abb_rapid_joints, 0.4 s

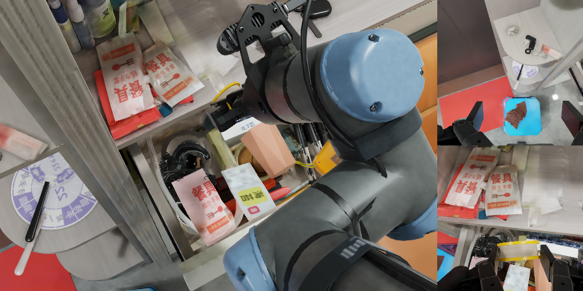R joints -62 -113 -117 -9 93 1, 625 -104 304, 45 29 -85, 47 -88 -6, 50. L joints -44 -53 -110 -84 70 40, 373 370 644, 50 3 -86, 3 -100 -2, 88. Camera 304 -33 891, 40 -6 -92, -15 -99 0
T_ROB_R: MoveAbsJ [-62.0,-112.8,-116.5,-8.6,92.8,1.0], vmax, fine, tool0;
T_ROB_R: g_MoveTo 50.3;
T_ROB_L: MoveAbsJ [-44.3,-52.7,-110.2,-83.7,70.3,39.7], vmax, fine, tool0;
T_ROB_L: g_MoveTo 87.5;

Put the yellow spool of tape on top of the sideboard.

T_ROB_R: MoveAbsJ [-66.4,-126.6,-96.0,-19.6,91.1,-2.1], vmax, fine, tool0;
T_ROB_R: g_MoveTo 10.6;
T_ROB_L: g_MoveTo 87.6;
